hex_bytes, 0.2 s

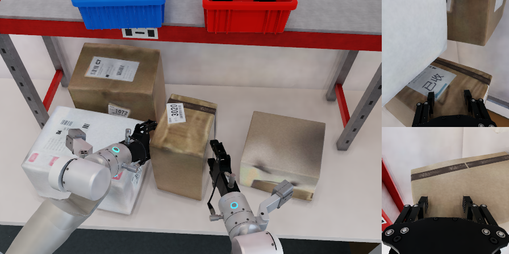R 52 680 447, -23 22 95, -7 97 -24, 50. L -88 676 490, 39 56 73, 15 -82 55, 50. Camera 868, 0 79 61, 100 0 0

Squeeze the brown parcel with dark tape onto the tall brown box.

79D83575C8048188054F47F279976A80E7E58104F0
